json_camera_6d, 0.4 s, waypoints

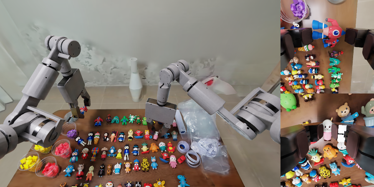R 104 254 856, 0 73 68, 93 25 -27, 31. L -360 115 864, 0 73 68, 14 -68 72, 66. Base. Camera 801, -1 -73 -68
{"right": {"position": [0.104, 0.254, 0.856], "rotation": [0.369, -0.633, 0.681, 0.930, 0.253, -0.268], "gripper": 0.031}, "left": {"position": [-0.360, 0.115, 0.864], "rotation": [-0.991, -0.091, 0.101, 0.136, -0.676, 0.724], "gripper": 0.066}, "base": [0.000, 0.000, 0.000]}

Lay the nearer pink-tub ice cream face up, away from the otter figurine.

{"right": {"position": [0.105, 0.256, 0.859], "rotation": [0.370, -0.633, 0.681, 0.929, 0.253, -0.269], "gripper": 0.033}, "left": {"position": [-0.360, 0.115, 0.864], "rotation": [-0.991, -0.091, 0.101, 0.136, -0.676, 0.724], "gripper": 0.060}, "base": [0.000, 0.000, 0.000]}
